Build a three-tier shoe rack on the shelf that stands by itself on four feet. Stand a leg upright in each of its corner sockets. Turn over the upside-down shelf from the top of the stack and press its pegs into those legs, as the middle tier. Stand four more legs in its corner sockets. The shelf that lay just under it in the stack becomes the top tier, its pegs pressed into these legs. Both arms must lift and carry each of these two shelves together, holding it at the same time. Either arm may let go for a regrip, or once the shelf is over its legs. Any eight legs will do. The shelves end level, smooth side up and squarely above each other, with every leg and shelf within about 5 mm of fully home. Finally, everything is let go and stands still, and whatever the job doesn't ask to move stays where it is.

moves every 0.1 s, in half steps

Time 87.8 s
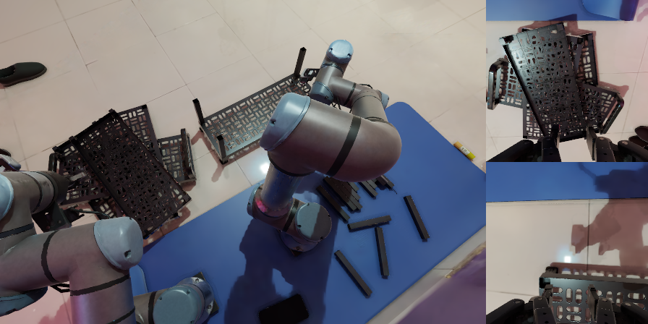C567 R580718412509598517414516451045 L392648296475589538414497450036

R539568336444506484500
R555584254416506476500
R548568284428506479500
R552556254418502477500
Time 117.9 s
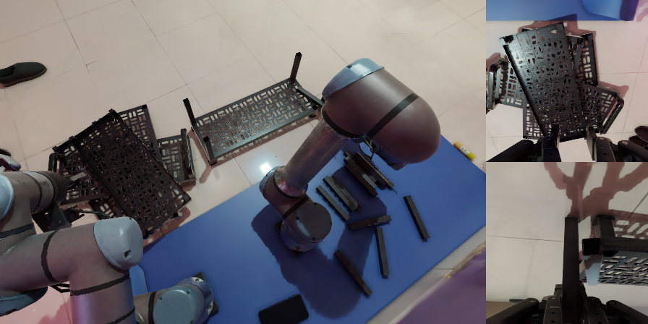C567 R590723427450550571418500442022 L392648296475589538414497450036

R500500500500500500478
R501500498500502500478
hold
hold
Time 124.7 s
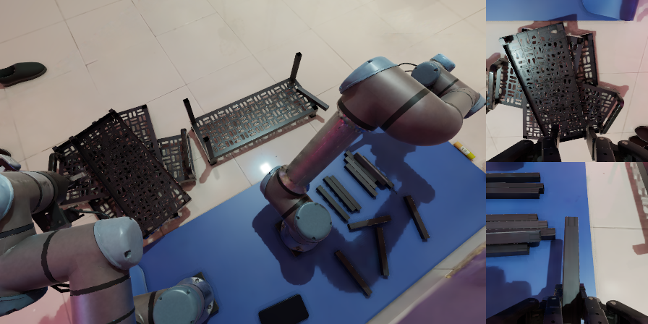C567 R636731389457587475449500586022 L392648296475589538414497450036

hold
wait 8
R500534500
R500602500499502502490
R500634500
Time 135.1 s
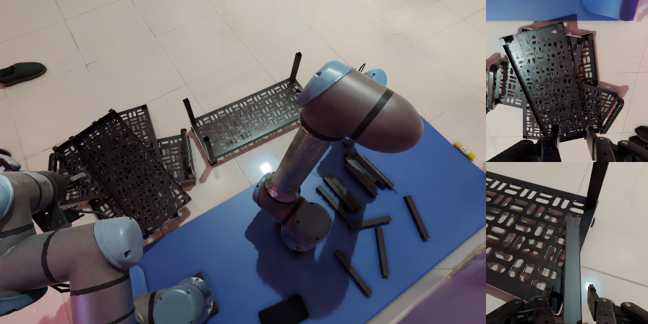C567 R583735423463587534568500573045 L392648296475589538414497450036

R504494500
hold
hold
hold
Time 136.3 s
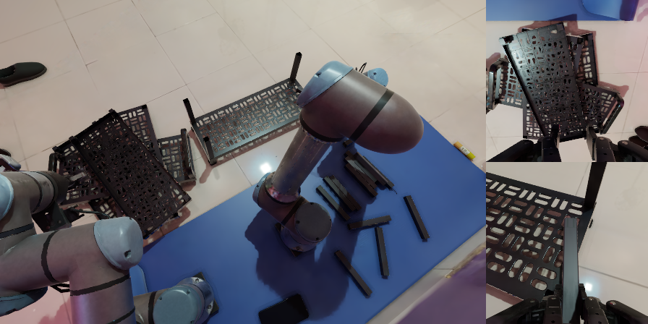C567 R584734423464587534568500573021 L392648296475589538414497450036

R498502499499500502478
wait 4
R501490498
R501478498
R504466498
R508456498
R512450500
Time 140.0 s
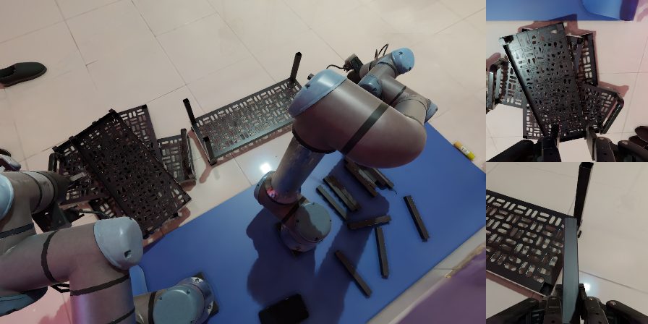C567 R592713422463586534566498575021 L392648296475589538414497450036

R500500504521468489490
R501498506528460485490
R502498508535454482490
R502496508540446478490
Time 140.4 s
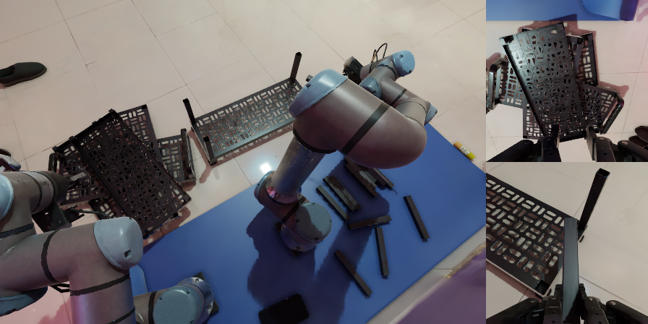C567 R592712423463585538554486583021 L392648296475589538414497450036

R504496509544442475490
R504494509546438472490
R504494509548436469490
R504492509552434466490
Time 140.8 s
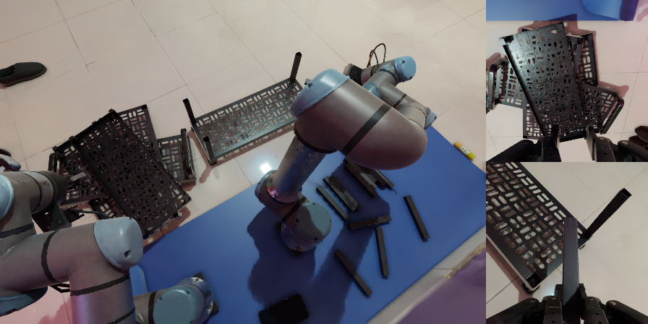C567 R592712424461581544529465589021 L392648296475589538414497450036

R502492508553434465490
R502492508552434462490
R503490507552436462490
R503490507549440463490
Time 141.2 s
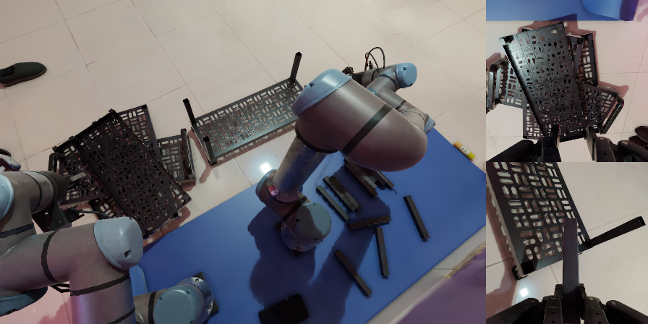C567 R593711425460577550498444583021 L392648296475589538414497450036

R501490506547444463490
R501490506543450465490
R502492504539456468490
R501492503534462472490
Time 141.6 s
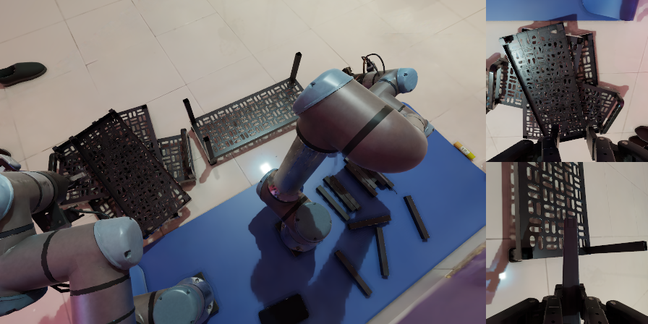C567 R593710425460573556472432568021 L392648296475589538414497450036

R501494503528470478490
R502494501520478484490
R500496500514486490490
R500498500506492494490
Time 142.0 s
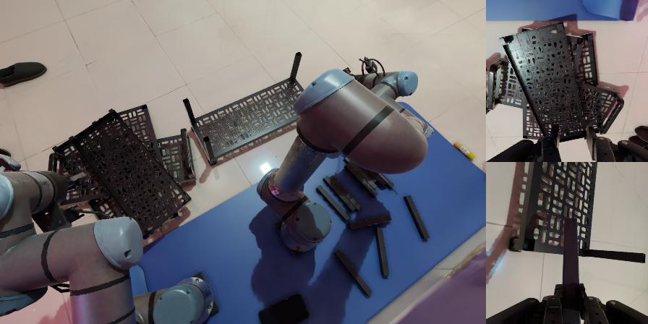C567 R593709426460571558460429558021 L392648296475589538414497450036

R500498500504496498490
hold
hold
hold
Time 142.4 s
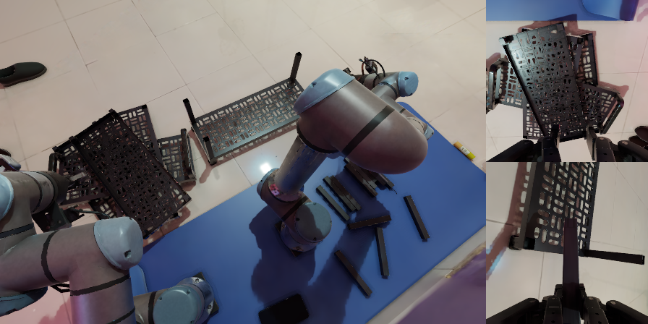C567 R593709426459570558458429557021 L392648296475589538414497450036

R500500500501498498490
R500500500505496496490
R500498500508490491490
R502496501517482485490
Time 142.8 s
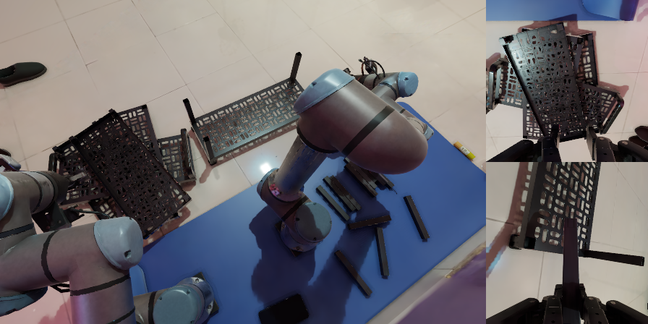C567 R593709426459570559456429554021 L392648296475589538414497450036

R502494501523476479490
R502492501530468471490
R502492501536462466490
R502490501542456460490
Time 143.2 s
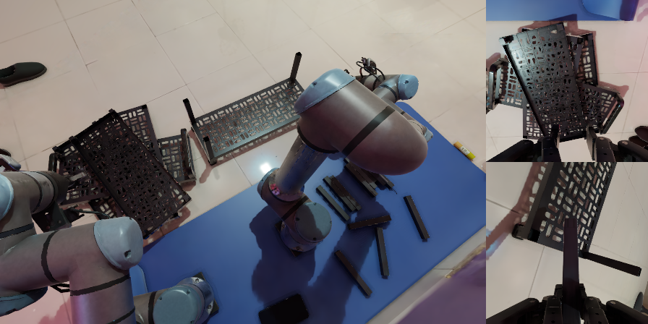C567 R593708426459567562442429540021 L392648296475589538414497450036

R502488501546454453490
R502486501548450450490
R503484499551450445490
R503482499552448443490
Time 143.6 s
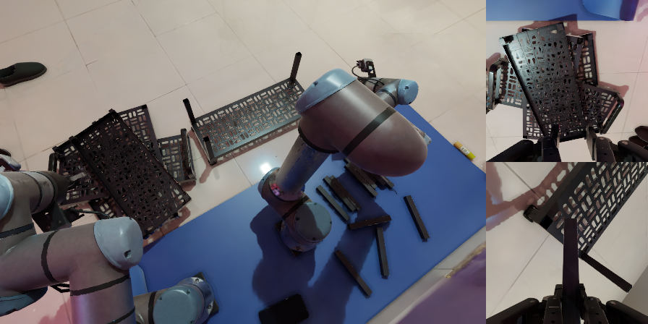C567 R594706426459563566423437512021 L392648296475589538414497450036

R503482499553448441490
R501482498553450441490
R502482497552452440490
R500482496551454442490
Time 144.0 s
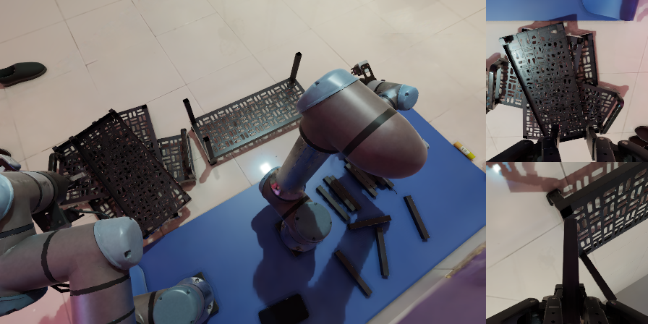C567 R594704425459557571411458483021 L392648296475589538414497450036

R500484496548458443490
R500484496545462448490
R500486496540466452490
R500488496533472459490
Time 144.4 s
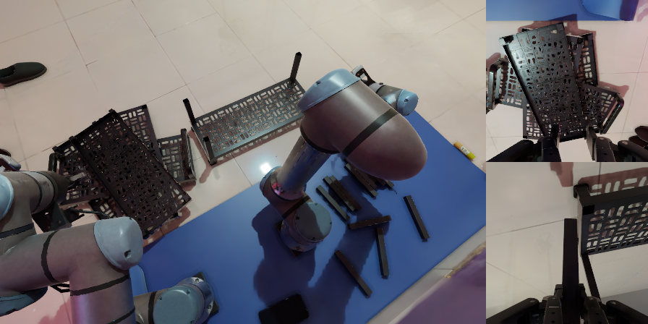C567 R594702425459553575409484462021 L392648296475589538414497450036

R499490497526478467490
R499492497519484477490
R500494500512490484490
R500496500508494491490
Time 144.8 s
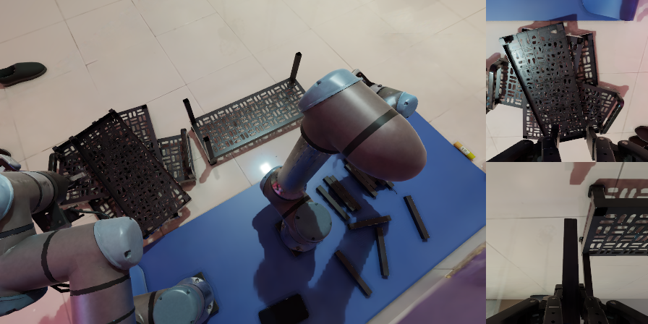C567 R594701425459550576411498454021 L392648296475589538414497450036

R500498500503498495490
hold
hold
hold
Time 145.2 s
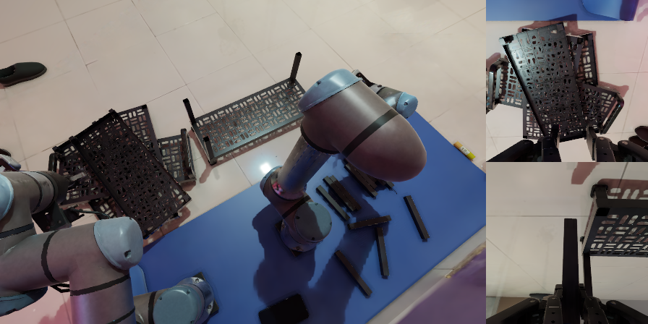C567 R594701425460550577411500453021 L392648296475589538414497450036

hold
hold
R497506505492500505490
R484518514476500511490
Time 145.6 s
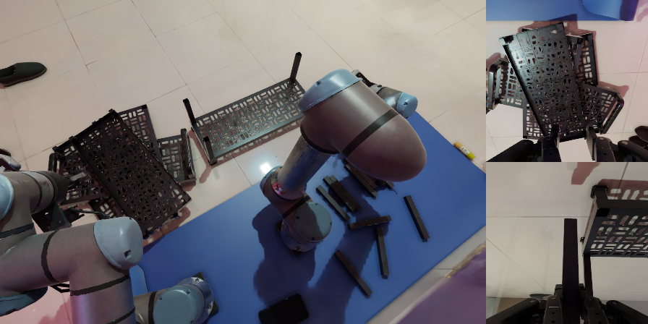C567 R594701425460551576411499454021 L392648296475589538414497450036

R466532524454498521490
R450540528435498525490
R437540525425498526490
R440532517431498520490
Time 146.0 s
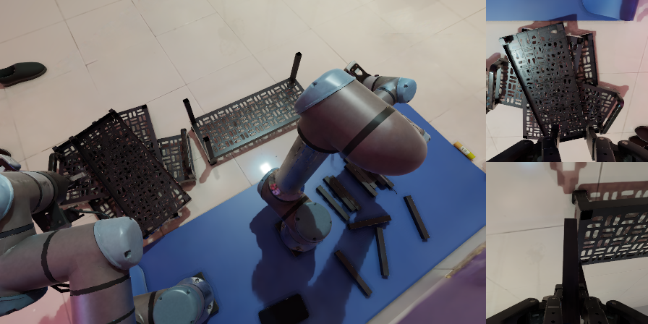C567 R590705427455561565412484455021 L392648296475589538414497450036

R454522509449498513490
R470512503470500507490
R483506501483500504490
R493504500492500502490
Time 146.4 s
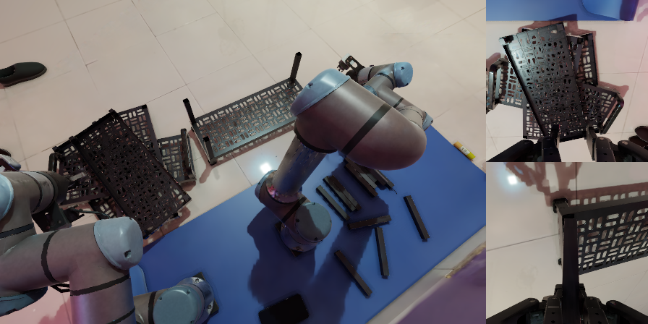C567 R584707428451570552414470459021 L392648296475589538414497450036

R497502501
hold
hold
hold
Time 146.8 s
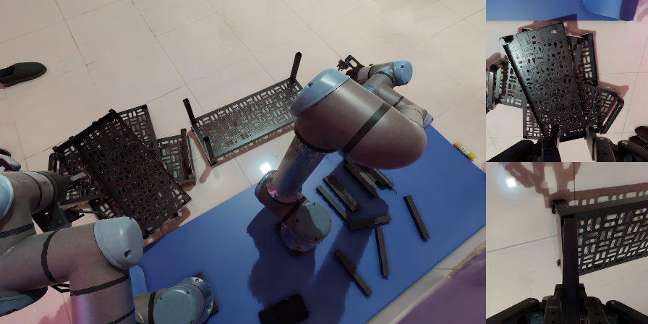C567 R584708428451571551414469460021 L392648296475589538414497450036

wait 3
R498504499
R498510499
R498514499
R498516499
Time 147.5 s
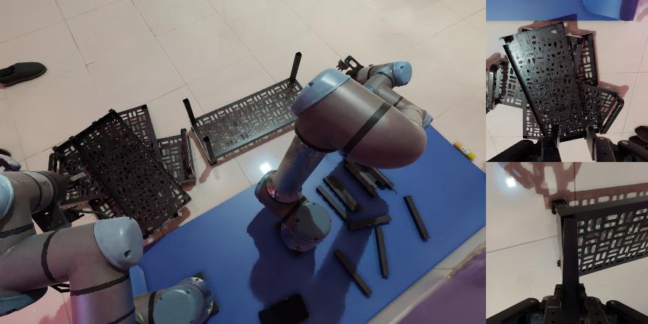C567 R584708428451571551414469460021 L392648296475589538414497450036

R498514499
R498510499
R500508500
R500504500
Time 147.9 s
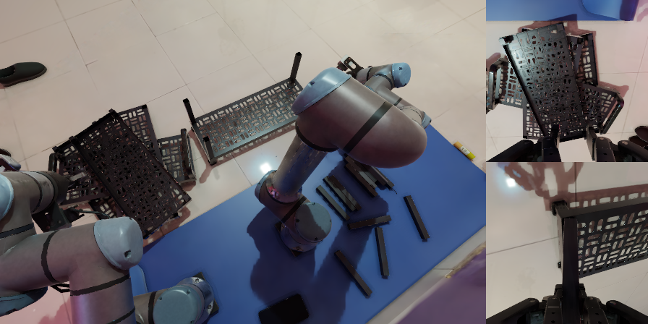C567 R584710428451571551414469460021 L392648296475589538414497450036

R501504503
R501502506
R501500506504500500490
R500498504507500500490
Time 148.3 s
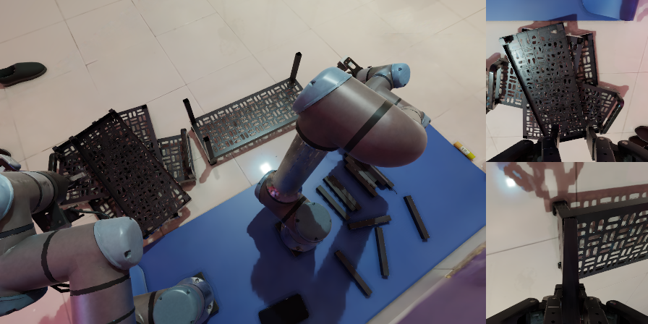C567 R584710429451571551414469460021 L392648296475589538414497450036

R500494500514500497490
R498494492518500495490
R497492486521500492490
R497490482524500492490
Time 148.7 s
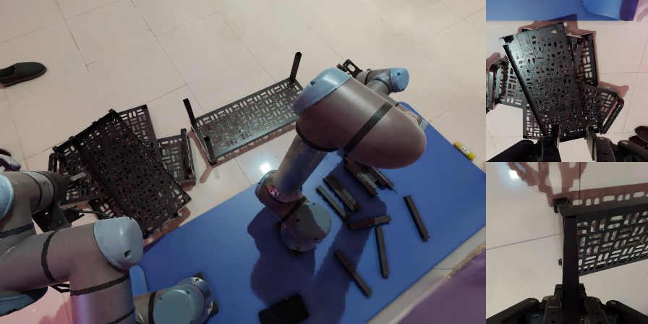C567 R584710428452568555413473458021 L392648296475589538414497450036

R496492483521500492490
R496492483520500494490
R496494483520500494490
R498494485520500494490
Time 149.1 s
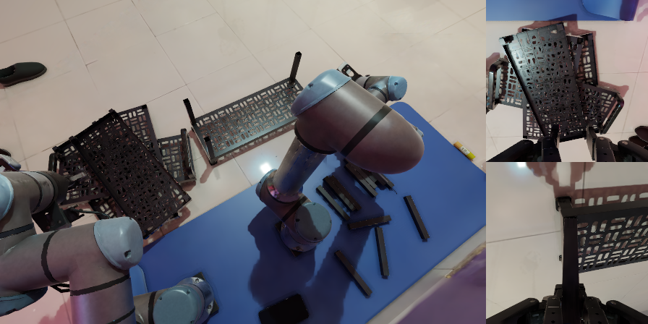C567 R583709426454564561413480455021 L392648296475589538414497450036

R499494487518500495490
R499494487515502495490
R499496487515502495490
R499496487512502496490
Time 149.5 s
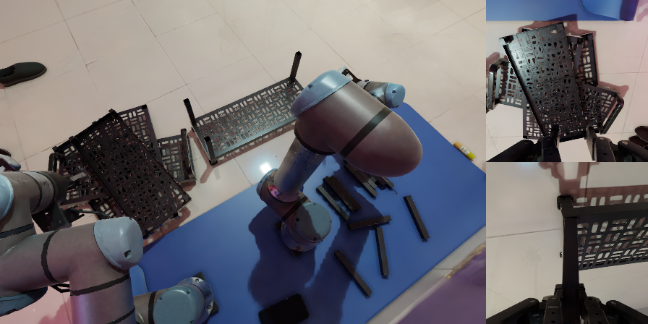C567 R583709425455561565412484454021 L392648296475589538414497450036

R499496487512500496490
R499498490512500496490
R499498490512500496490
R499498490511500497490
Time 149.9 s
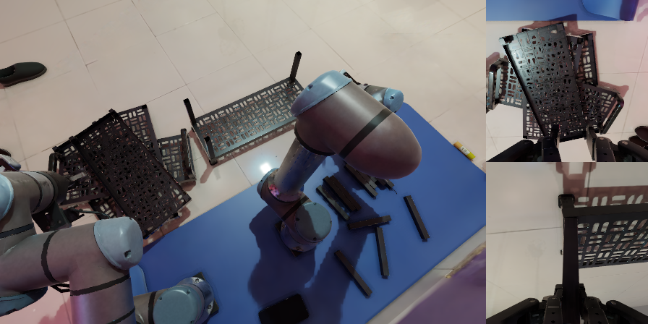C567 R582709424456558569412488454021 L392648296475589538414497450036

R501500491509500496490
R501500491509500496490
R500500493509500496490
R500500493507500497490
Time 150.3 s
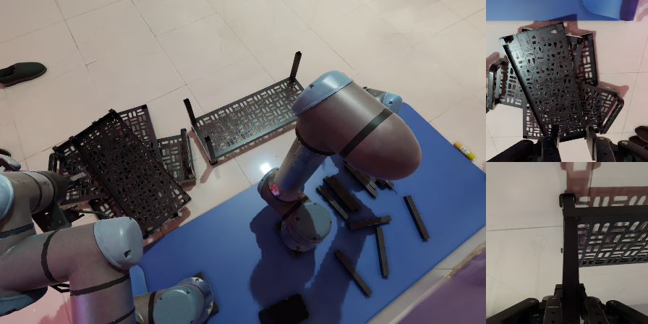C567 R582709423456556571412491453021 L392648296475589538414497450036

R500500493507500497490
R500502493507500497490
R500502493507502497490
R500502493508502498490
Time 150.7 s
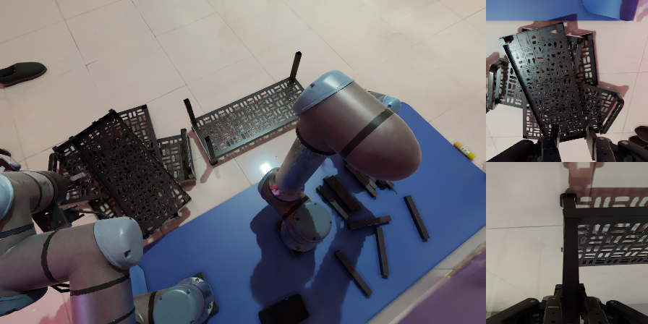C567 R582709422457554572412493453021 L392648296475589538414497450036

R501504494507502497490
R500502496
R502502497
R502502497
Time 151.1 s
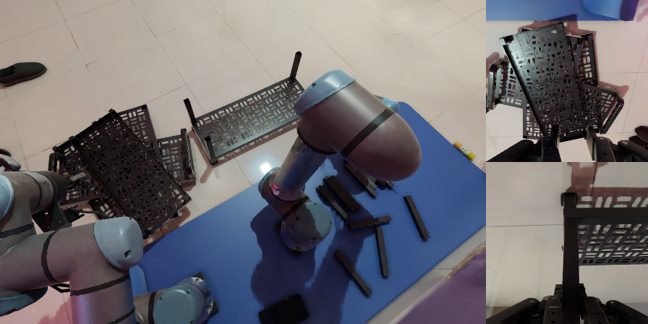C567 R581709421458553574412495453021 L392648296475589538414497450036

hold
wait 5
R499502497503500499490
R499504494
R498504492506500499490
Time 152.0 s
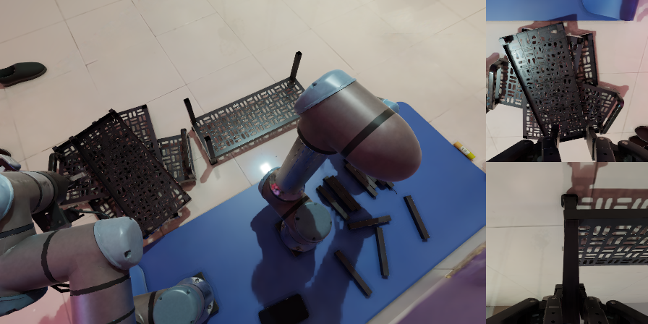C567 R582709421458552574412496453022 L392648296475589538414497450036

R498504492
R498506492
R496506491504500500490
R495506492
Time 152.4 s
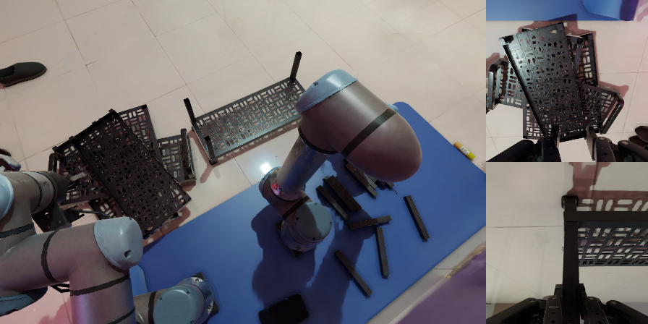C567 R582710420459551575412497453022 L392648296475589538414497450036

R495506492504498500490
R496504495
R496504495
R498504496
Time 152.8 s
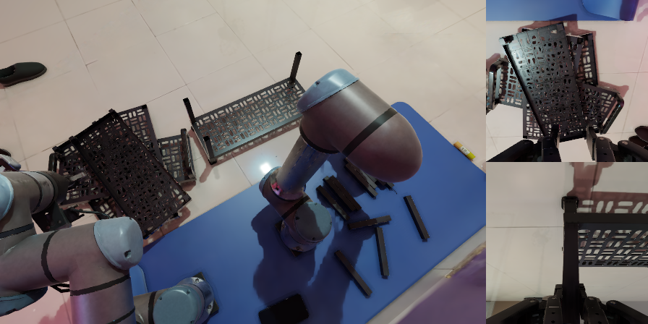C567 R581711419458550576412498453021 L392648296475589538414497450036

R498504496
R498506496503500499490
R498506496
R498506496
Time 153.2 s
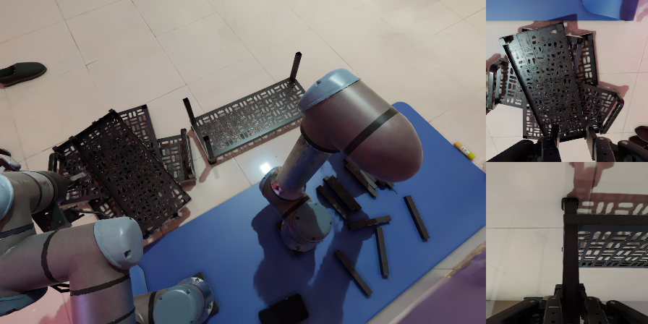C567 R581712418458550576412498453021 L392648296475589538414497450036

R498506496
R498506496
R498504499
R498504499
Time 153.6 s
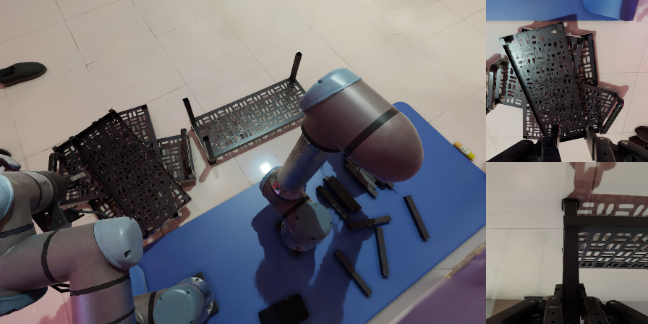C567 R581712418459550576412499453021 L392648296475589538414497450036

R498506499
hold
hold
hold
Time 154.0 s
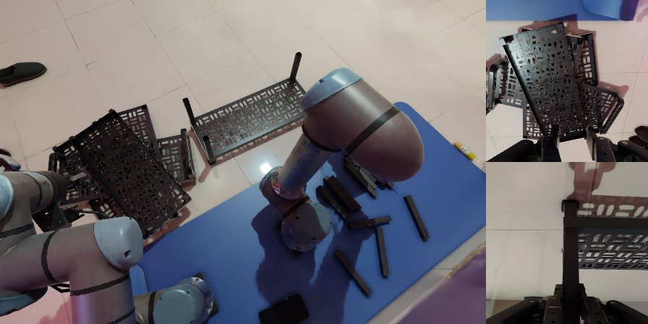C567 R581713418459550576412499453021 L392648296475589538414497450036

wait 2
R506500509
R512500515500498500490
R514500516
R517500518500496500490
R517500518
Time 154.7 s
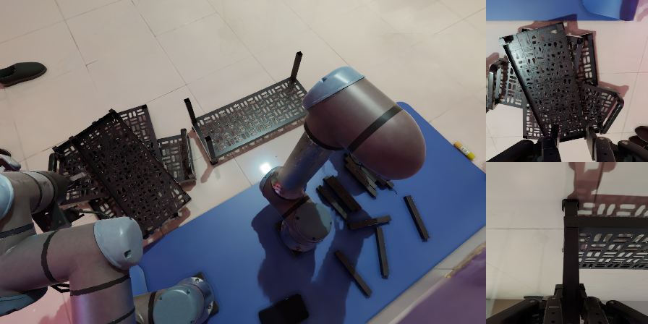C567 R582713420458549576412499452021 L392648296475589538414497450036

R517500518498496499490
R517500518
R515500517498496499490
R515500517
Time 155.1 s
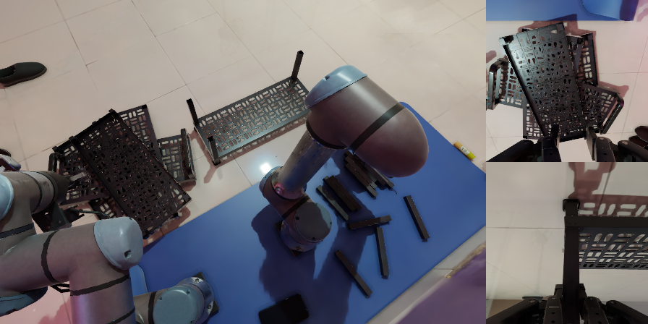C567 R584713422457550575413499451021 L392648296475589538414497450036

R514500516500496500490
R512500515
R510500514
R509500513500496500490
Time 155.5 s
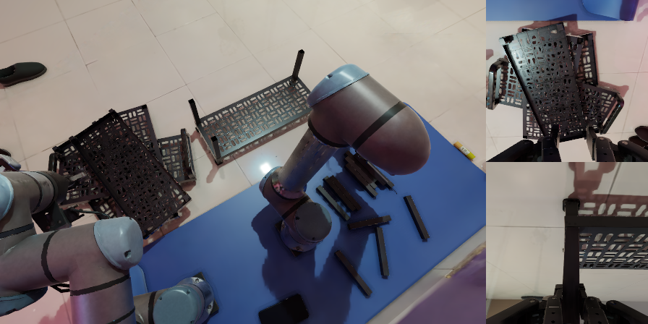C567 R586713423456549575413499450021 L392648296475589538414497450036

R510500511
R508500510
R508500510
R506500509
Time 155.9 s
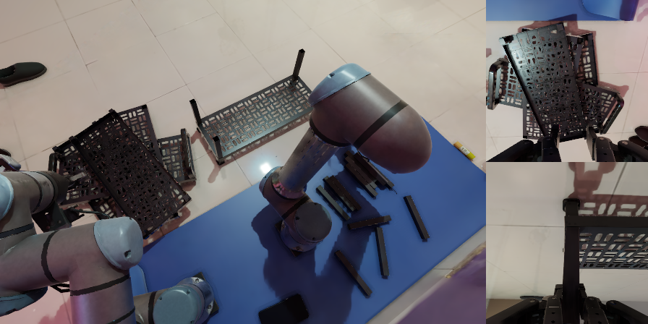C567 R587713424455549574414499449021 L392648296475589538414497450036

R505500508
R506500506
R506500506500498500490
R506500506
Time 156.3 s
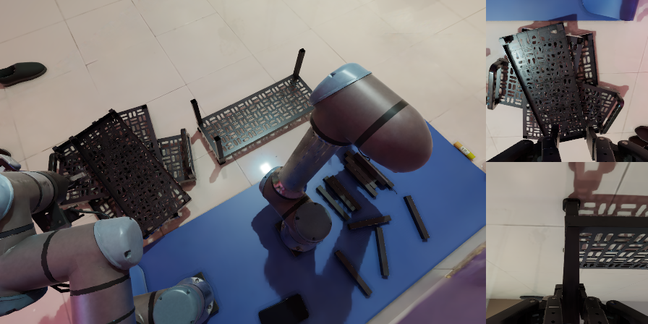C567 R588713425455549574414499449021 L392648296475589538414497450036

R506500506
R506500506
R506500506
R506500506498498499490
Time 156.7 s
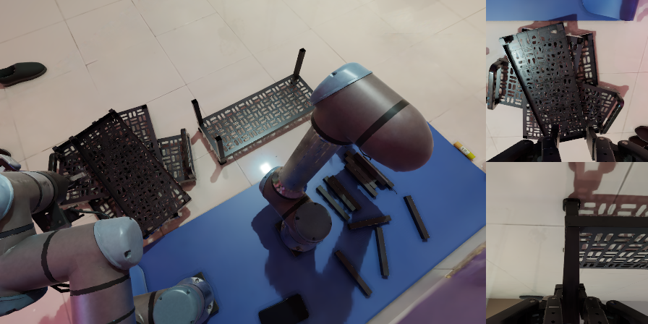C567 R588713426454549574414499448021 L392648296475589538414497450036

R505500508
R505500508
R503500507
R502500504
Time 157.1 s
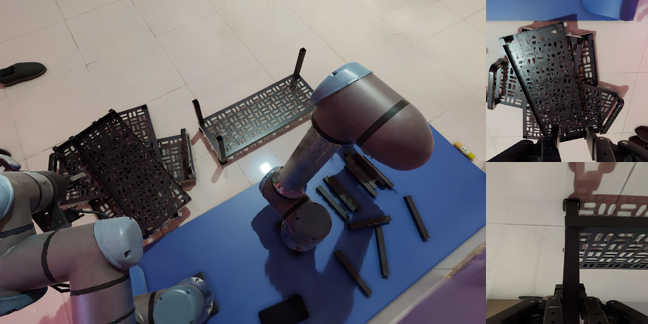C567 R589713427454550574415499448021 L392648296475589538414497450036

hold
hold
hold
hold
R500500500500498500515
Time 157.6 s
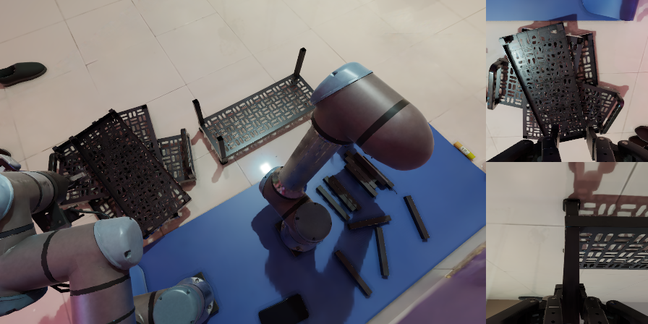C567 R589713427454550573415499448021 L392648296475589538414497450036

R500500500500500500515
R500500500500500500515
R500500500500500500515
R500500500500500500515
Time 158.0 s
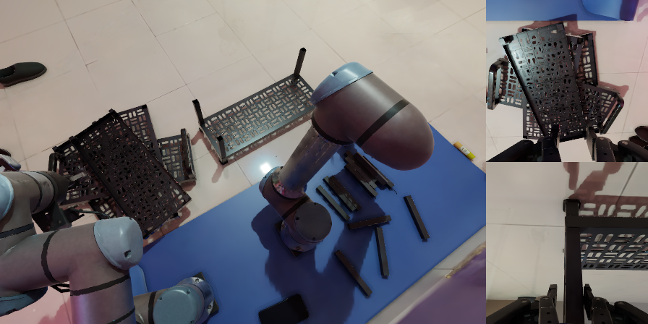C567 R589713427454550573415499447036 L392648296475589538414497450036

hold
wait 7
R504492493
R508482486
R511478483
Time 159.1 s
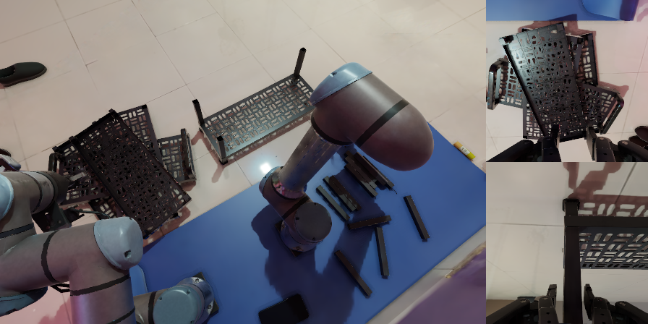C567 R589712426454550573415499447036 L392648296475589538414497450036

R515472479
R518468476
R519466474
R520464472
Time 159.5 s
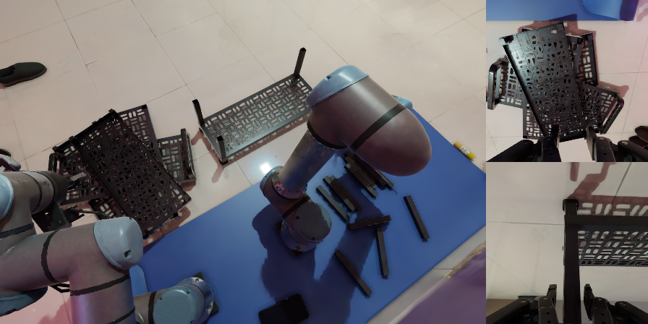C567 R591709424454550573415499447036 L392648296475589538414497450036

R521464471
R521462471
R518468476
R513476482
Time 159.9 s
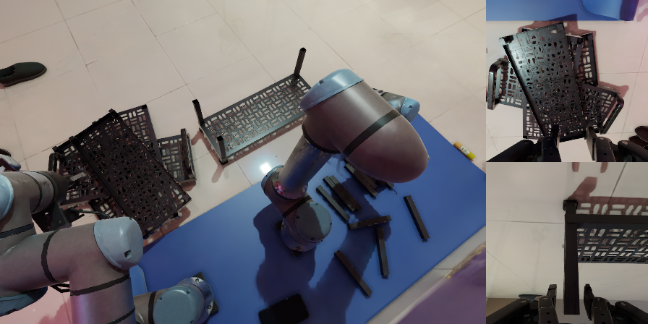C567 R593705420454550573415499447036 L392648296475589538414497450036

R509484489
R506492494
R505496496
R502498497
